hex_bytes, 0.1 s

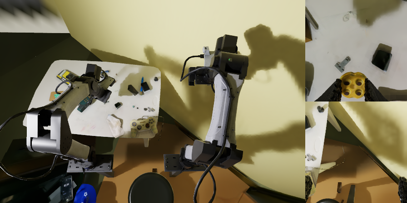R 215 550 417, -4 88 47, 100 3 2, 94. L -229 766 458, 12 94 33, 89 5 -45, 27. Camera 862, 2 87 49, 100 -3 0

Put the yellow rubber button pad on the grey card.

8008008008008008000008A084B8387DA7DD850C0D
